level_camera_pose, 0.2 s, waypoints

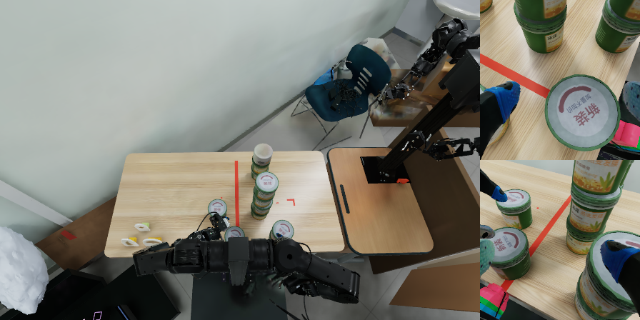R 139 1099 262, -42 26 87, 89 -3 45, 94. L -8 1167 329, 75 52 41, 50 -3 -87, 94. Camera 1322, 2 86 51, 100 -2 0
R535775315458526587589497545094 L498792332575552541550497413094

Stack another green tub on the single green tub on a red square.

R545777308473523594596499528095 L512786331578555530537499407095
